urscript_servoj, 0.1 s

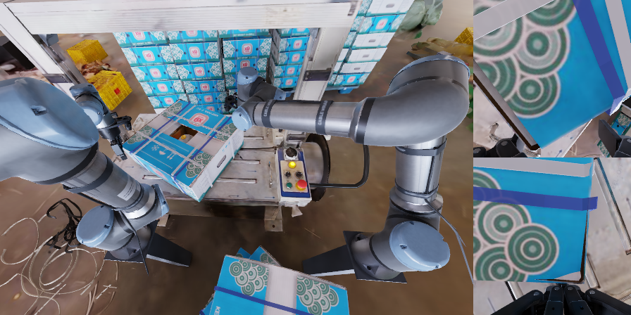R joints -34 -122 -80 -62 86 -13, 532 31 138, 12 5 -99, 92 -38 9, 0. L joints -53 -83 -125 -71 96 90, 345 603 136, -20 -1 -98, -80 -58 17, 88. Camera -115 3 757, 59 7 -80, 7 -100 -4
servoj([-0.5998, -2.1274, -1.3895, -1.0868, 1.5004, -0.2233]) # right
rq_move(255) # right
servoj([-0.9245, -1.4535, -2.1740, -1.2470, 1.6823, 1.5780]) # left
rq_move(0) # left

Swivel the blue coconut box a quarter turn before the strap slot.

servoj([-0.6026, -2.1339, -1.3783, -1.0866, 1.4959, -0.2409]) # right
servoj([-0.9160, -1.4377, -2.1823, -1.2676, 1.6782, 1.5709]) # left
